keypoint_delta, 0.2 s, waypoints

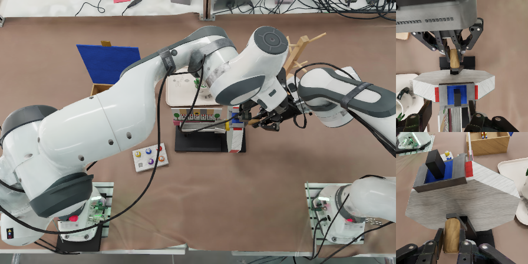R 209 840 328, -67 73 -11, 2 17 99, 23. L 134 719 326, 1 100 5, -3 5 -100, 51. Camera 1046, -1 95 32, 100 1 0

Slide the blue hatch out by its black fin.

R500497495500504521500496475 L497508473497506520497491527
